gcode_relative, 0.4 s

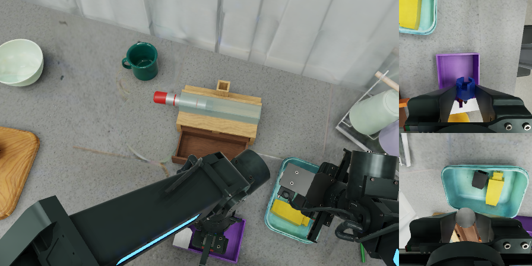R 420 -176 117, 37 27 -89, -92 21 -32, 30. L 292 -15 96, -19 -9 -98, -98 5 18, 30. Camera 210 0 780, 38 9 -92, 24 -97 0

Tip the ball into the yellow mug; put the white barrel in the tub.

T1 G91 G1 X14.9 Y-21.2 Z-23.1 A-0.3 B-1.5 C-0.7 S0.0
T2 G91 G1 X-4.9 Y-12.9 Z-28.0 A-1.4 B-0.1 C0.6 S0.0
